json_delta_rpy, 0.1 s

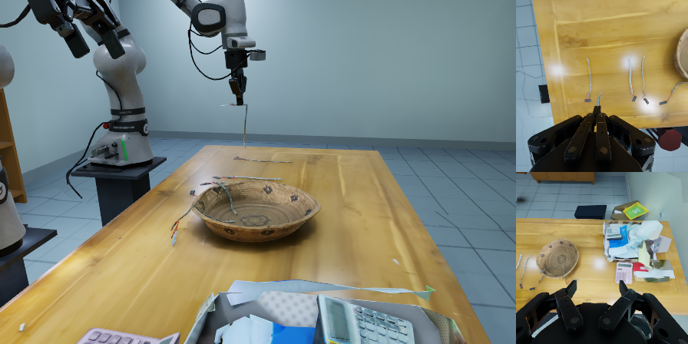R 342 -362 387, 44 -2 -90, 0 -100 2, 89. L 367 414 230, 7 0 -100, -10 -100 0, 4. Camera 646 -858 391, -16 94 -31, 99 17 0

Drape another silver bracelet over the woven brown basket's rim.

{"left": {"position": {"x": 0.1, "y": 0.2, "z": 0.6}, "grip": 0.00}}
